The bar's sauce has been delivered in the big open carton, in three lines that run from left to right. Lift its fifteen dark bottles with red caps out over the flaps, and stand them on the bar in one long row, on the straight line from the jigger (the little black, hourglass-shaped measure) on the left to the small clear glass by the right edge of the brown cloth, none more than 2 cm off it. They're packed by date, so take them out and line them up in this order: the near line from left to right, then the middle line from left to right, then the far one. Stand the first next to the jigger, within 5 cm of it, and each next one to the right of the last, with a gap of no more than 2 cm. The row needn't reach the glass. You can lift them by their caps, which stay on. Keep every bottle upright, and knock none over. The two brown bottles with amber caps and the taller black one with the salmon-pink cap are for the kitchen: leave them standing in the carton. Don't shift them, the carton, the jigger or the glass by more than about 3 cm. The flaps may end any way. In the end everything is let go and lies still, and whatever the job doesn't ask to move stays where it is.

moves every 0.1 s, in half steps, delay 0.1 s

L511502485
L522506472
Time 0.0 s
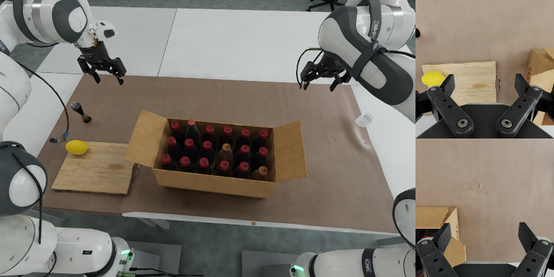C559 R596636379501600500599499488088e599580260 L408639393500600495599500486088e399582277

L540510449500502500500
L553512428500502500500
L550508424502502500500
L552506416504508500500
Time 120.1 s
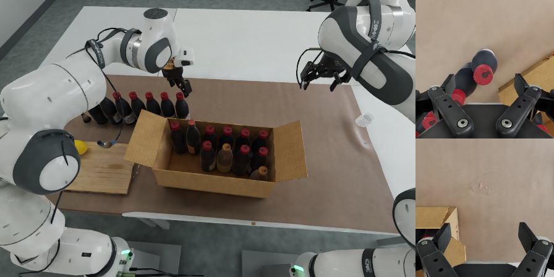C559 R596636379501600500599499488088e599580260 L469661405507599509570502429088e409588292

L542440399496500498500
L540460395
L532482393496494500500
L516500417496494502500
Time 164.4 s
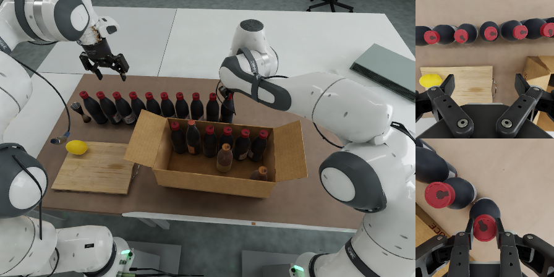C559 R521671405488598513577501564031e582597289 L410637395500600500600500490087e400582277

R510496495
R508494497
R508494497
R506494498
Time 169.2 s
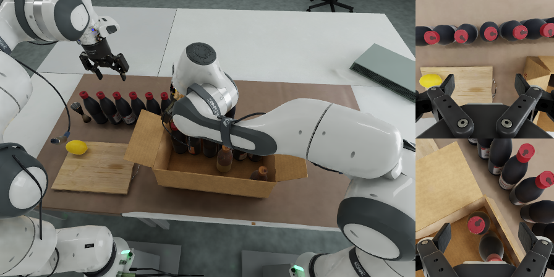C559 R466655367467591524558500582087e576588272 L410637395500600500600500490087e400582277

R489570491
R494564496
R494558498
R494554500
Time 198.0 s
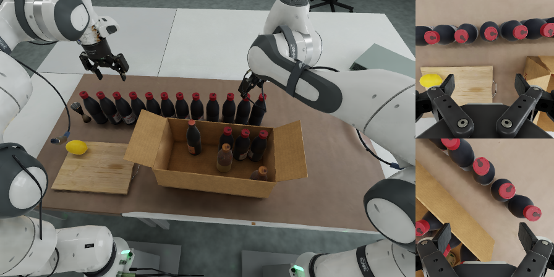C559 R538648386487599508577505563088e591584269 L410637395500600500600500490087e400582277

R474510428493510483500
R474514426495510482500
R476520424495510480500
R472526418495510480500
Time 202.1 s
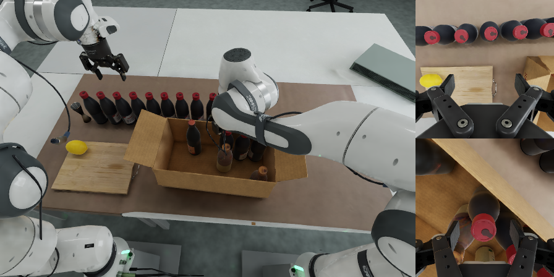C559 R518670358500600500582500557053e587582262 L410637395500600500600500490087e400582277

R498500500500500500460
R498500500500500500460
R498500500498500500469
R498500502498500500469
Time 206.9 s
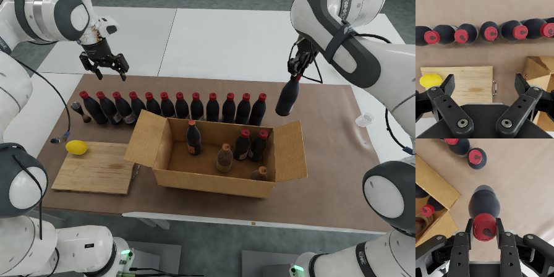C559 R579630388504600498579498561032e596586275 L410637395500600500600500490087e400582277

R526548530505496510490
R529558540505494510490
R521546533503494510490
R513552537503496510490
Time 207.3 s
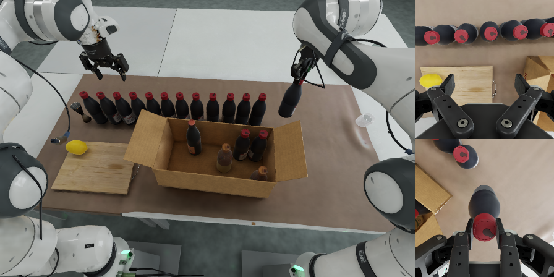C559 R585639392504600498579498562032e597586276 L410637395500600500600500490087e400582277

R505558540505496510490
R501566546505496510490
R499550534505496508490
R488554531505496508490
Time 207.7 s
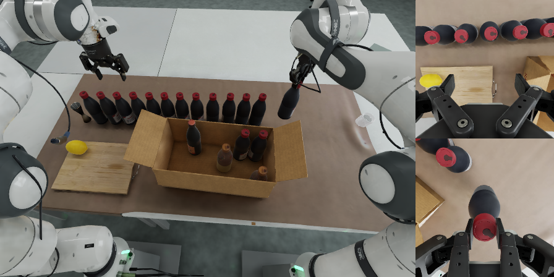C559 R586649398503600498578499562032e597588280 L410637395500600500600500490087e400582277

R478558532505494508490
R472562530505494508490
R472548524505496508490
R467542517505496508490
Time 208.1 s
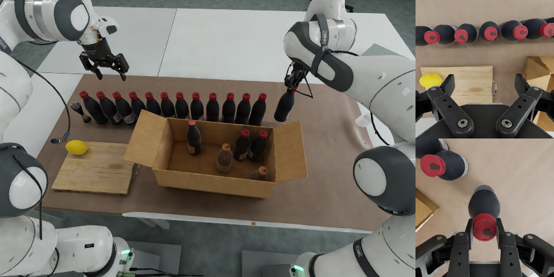C559 R585659402503600498578499563032e597590284 L410637395500600500600500490087e400582277

R465534509505496508490
R464528505505498508490
R464522503504498506490
R468518502504500506490
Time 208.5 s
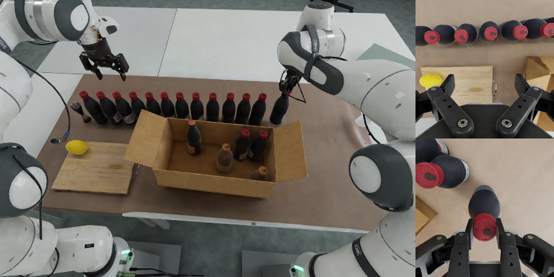C559 R582666403503600498577500564032e596591285 L410637395500600500600500490087e400582277

R472512502504502506490
R476510504504502506490
R478508504504502506490
R478508504504502506490
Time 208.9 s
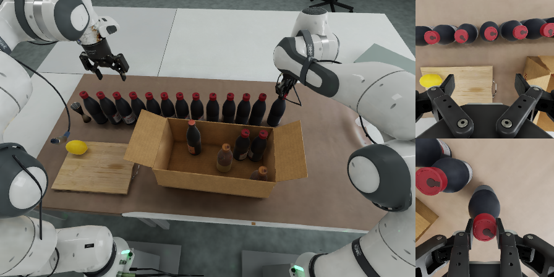C559 R580669402502600497577500564032e596592286 L410637395500600500600500490087e400582277

R476508504504502506490
R478506504506502506490
R480500505506502506490
R484496505504502506490
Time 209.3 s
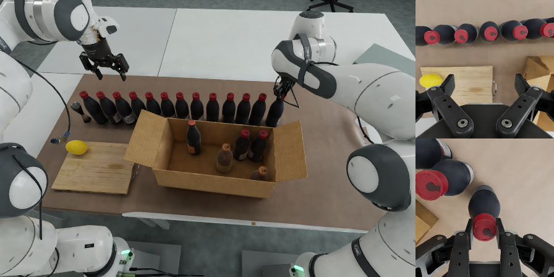C559 R578671403502600498577500564032e595592286 L410637395500600500600500490087e400582277

R486494503504502506490
R486494503504502506490
R486494503504502506490
R486494503504502506490
R488494501504502506490
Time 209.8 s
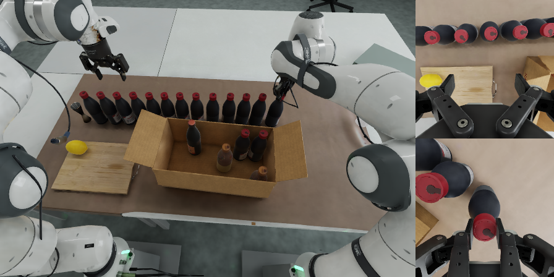C559 R578671403502600499577499564032e595592286 L410637395500600500600500490087e400582277

R490494499
R496494496
R500494494
R503492492
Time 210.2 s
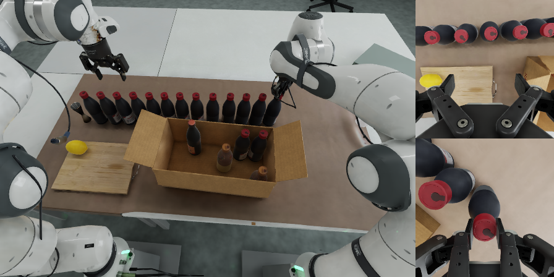C559 R576671404500600500577500564032e595592285 L410637395500600500600500490087e400582277

R503494492
R504494494
R500496496
hold
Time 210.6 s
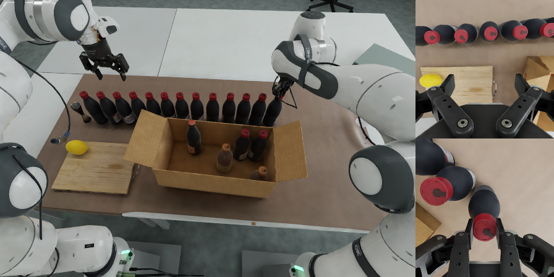C559 R577670403500600500577500563032e596591285 L410637395500600500600500490087e400582277

hold
hold
R500502504498498500540
R500500504498498500540
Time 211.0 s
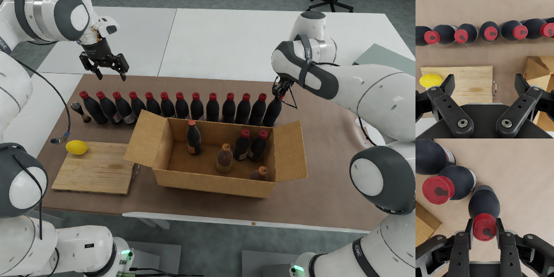C559 R577670402500600500577500563032e596591284 L410637395500600500600500490087e400582277

R500492504498498500540
R500484504498498500540
R498464496498498500533
R495444490496498498520
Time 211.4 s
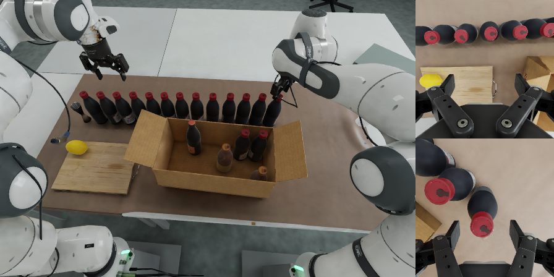C559 R576667403499600502577499563081e596590283 L410637395500600500600500490087e400582277

R473430464496498498507
R454424443
R438440428
R436458421
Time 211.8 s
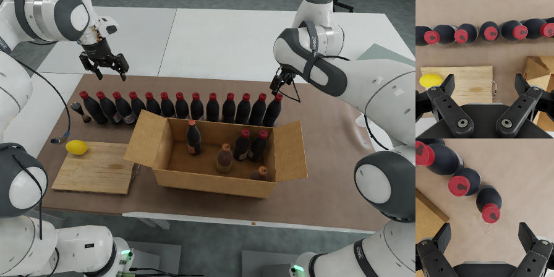C559 R571654398499600502576499565088e595588279 L410637395500600500600500490087e400582277

R438476416494502498500
R441494414494504498500
R443500414494504496500
R443504414494502496500
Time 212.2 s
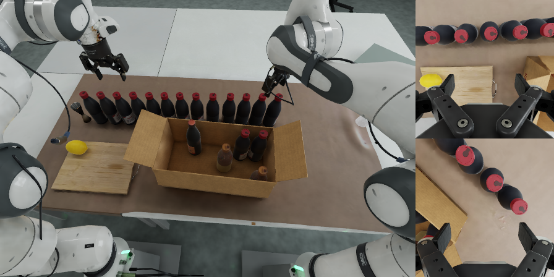C559 R561649388499600502576500565088e594584271 L410637395500600500600500490087e400582277

R443508412496502496500
R443510412
R443514412
R444520416
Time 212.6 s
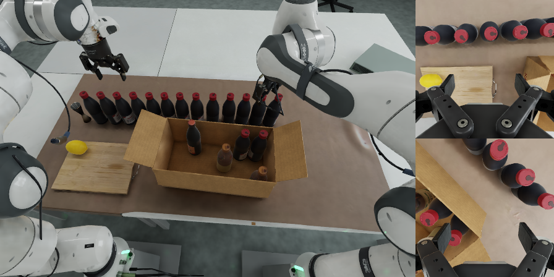C559 R551648376499600501576500565088e593582263 L410637395500600500600500490087e400582277

R444528418
R444532422
R446544426
R451554430
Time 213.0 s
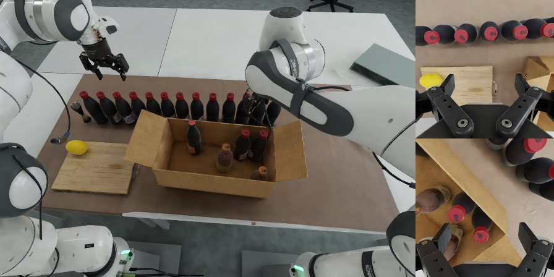C559 R541651365500600500576500565088e592580256 L410637395500600500600500490087e400582277

R457556439
R472564454
R484562471
R493558483
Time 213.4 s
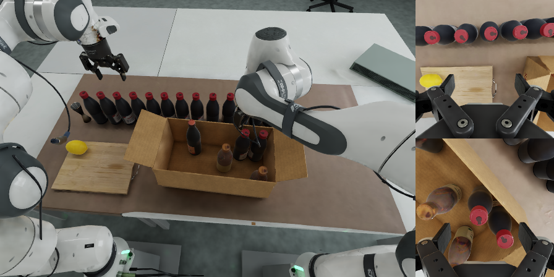C559 R535658357500600500576500565088e592579252 L410637395500600500600500490087e400582277

R497552486
R497536490
R495530492
R495524492
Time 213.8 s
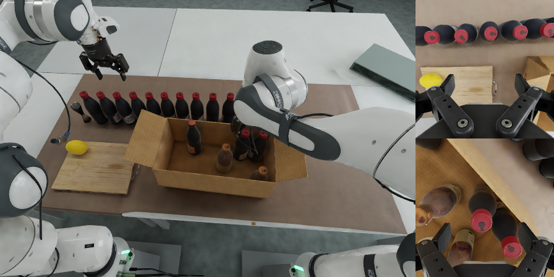C559 R535664356500600500576500565088e592579252 L410637395500600500600500490087e400582277

R496526494
R496526494
R494528494
R494528494
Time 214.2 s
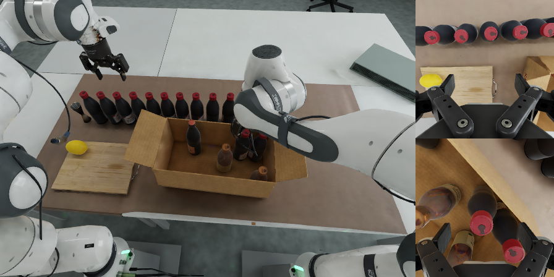C559 R535667356500600500576500564088e592579252 L410637395500600500600500490087e400582277

R494524496
R494520496
R494514498
R492512499
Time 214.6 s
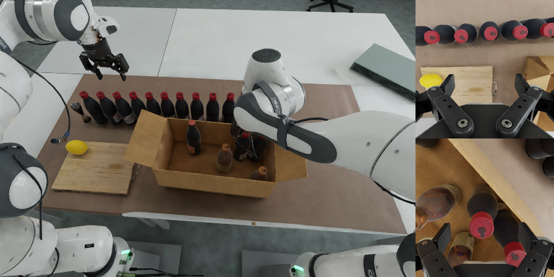C559 R535669356500600501576500564088e592579252 L410637395500600500600500490087e400582277

R492510499
R492510499
R494510498
R496508500
R500506504
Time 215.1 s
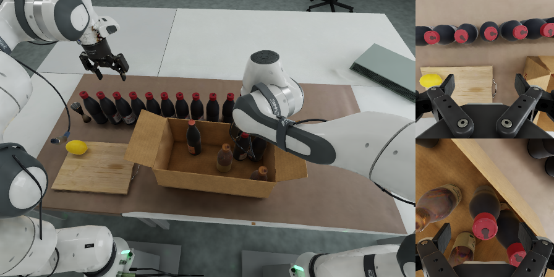C559 R534669355500600500577500564088e592579252 L410637395500600500600500490087e400582277

R500504506
R502502506
R500502504
R498502504
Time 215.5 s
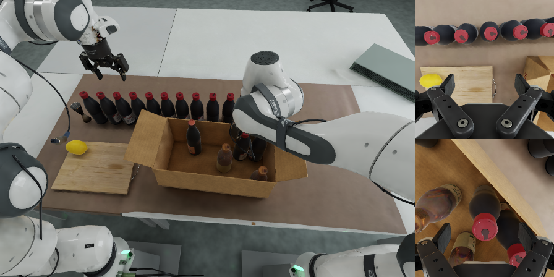C559 R535670355500600500577500564088e592579252 L410637395500600500600500490087e400582277

hold
hold
R500498502
R500496502
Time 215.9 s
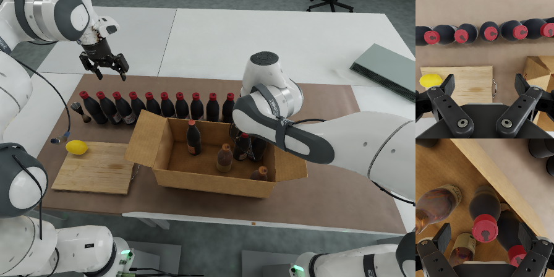C559 R534670355500600500577500564088e592579253 L410637395500600500600500490087e400582277

R500496502
R500496502
hold
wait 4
R502500500498500500460
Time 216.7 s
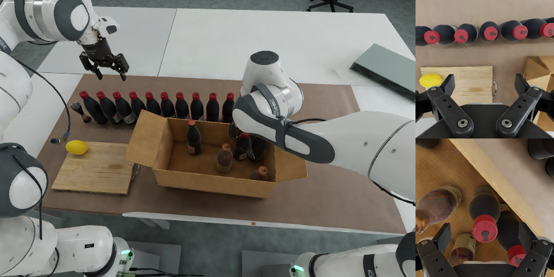C559 R534670356500600500577500564088e592579253 L410637395500600500600500490087e400582277

R502500500498500500460
R502500500498500500460
R502500500498500500460
R502500498500500500460
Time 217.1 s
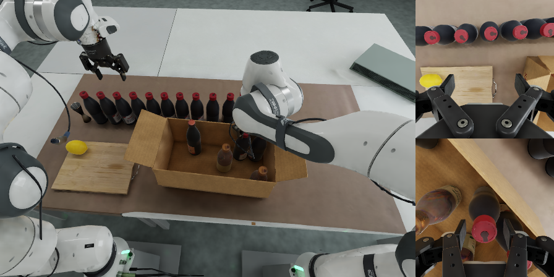C559 R534670356500600500577500564045e592579253 L410637395500600500600500490087e400582277

R500500498500500500460
R500500498500500500469
R500500498500500500469
R500500498500500500469
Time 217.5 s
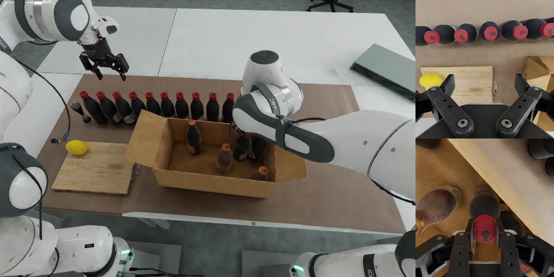C559 R534670356500600500577500564031e592579253 L410637395500600500600500490087e400582277

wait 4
R500484498
R500468498
R500430500
R498394502
R498356504
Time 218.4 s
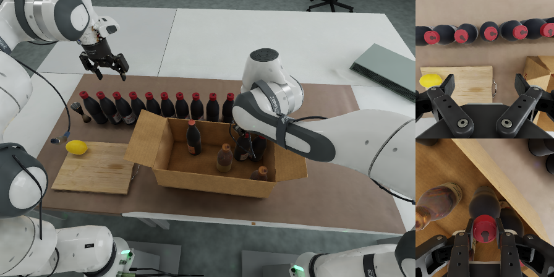C559 R535666355501600498577501564031e592579253 L410637395500600500600500490087e400582277

R498332504
R500320502
R500318500
R498320500
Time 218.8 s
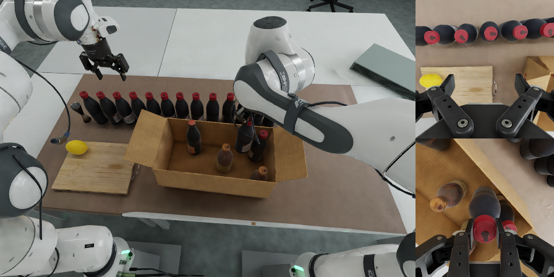C559 R534643355501600498577500564031e592579252 L410637395500600500600500490087e400582277

R496324500
R503328508
R505332518
R533356536
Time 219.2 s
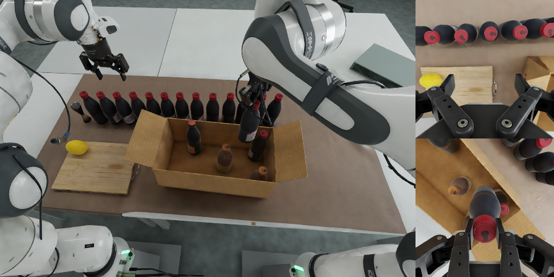C559 R535618352500600499577501564031e592580254 L410637395500600500600500490087e400582277

R558376554
R579418568
R590448573
R593470569
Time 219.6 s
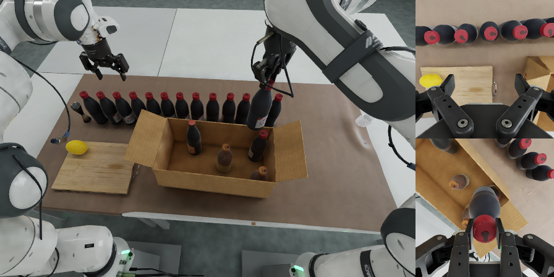C559 R544604358499600498577502563031e591581261 L410637395500600500600500490087e400582277

R570480553
R570488547
R574492545506498498490
R584498548506498498490
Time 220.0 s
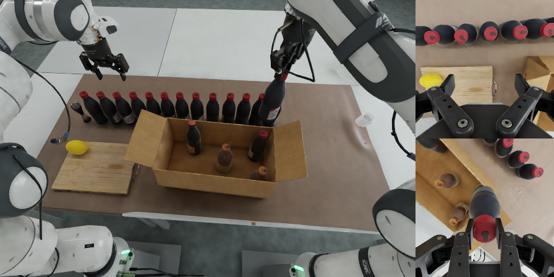C559 R554604364499600497577503563031e592582266 L410637395500600500600500490087e400582277

R571496541506498498490
R574502545508498497490
R574510547508498497490
R580516552508498497490
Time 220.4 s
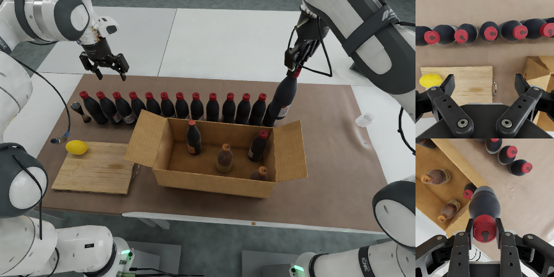C559 R565606369499600496577503564031e594583267 L410637395500600500600500490087e400582277

R568514545508500497490
R570522545508500497490
R570526547508500497490
R578532548508498497490
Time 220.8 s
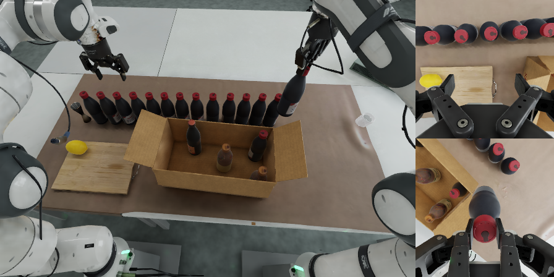C559 R574611375499600496577503563031e596583269 L410637395500600500600500490087e400582277

R565524539508498497490
R565528541508498497490
R565532541508498497490
R570540547508498497490
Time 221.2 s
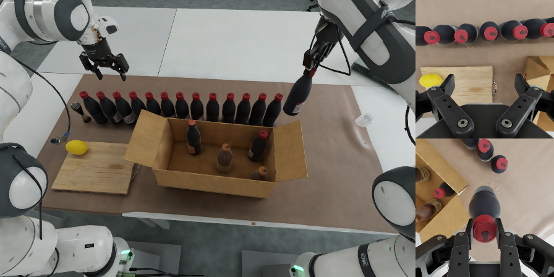C559 R583617380499600497577503563031e597584271 L410637395500600500600500490087e400582277

R559532538508498497490
R559536540506500498490
R559542542508500497490
R564548547508498497490
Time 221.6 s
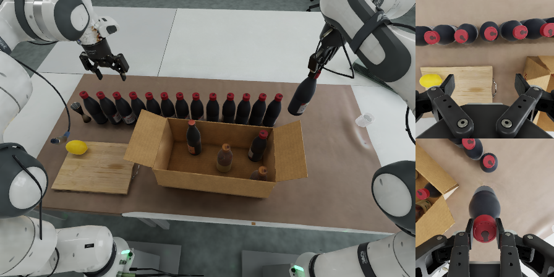C559 R591624385499600497577503563031e599585273 L410637395500600500600500490087e400582277

R553538538508498497490
R549544538506498498490
R545548539506498498490
R547556545508498497490
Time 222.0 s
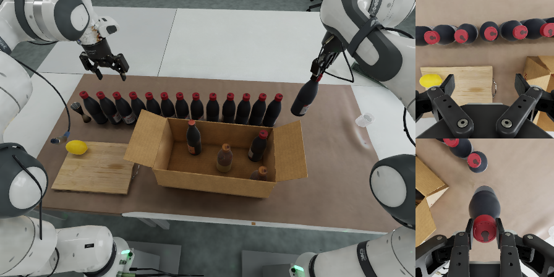C559 R597633391499600497577503563031e600586276 L410637395500600500600500490087e400582277

R541544537508498497490
R535552535506498498490
R529556534506498498490
R525566538508498497490
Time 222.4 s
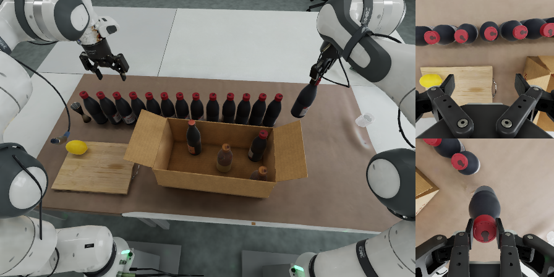C559 R601643396499600497577503563031e601588279 L410637395500600500600500490087e400582277

R523550532508498497490
R510556527506498498490
R500558524506498498490
R492562525508498497490
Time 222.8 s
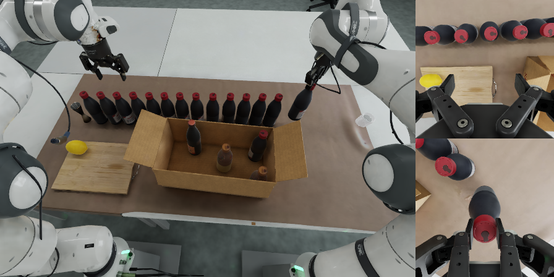C559 R602654400498600497577503563031e601589282 L410637395500600500600500490087e400582277

R489548519508498497490
R483542513506498496490
R481532507506500496490
R481526507508500495490
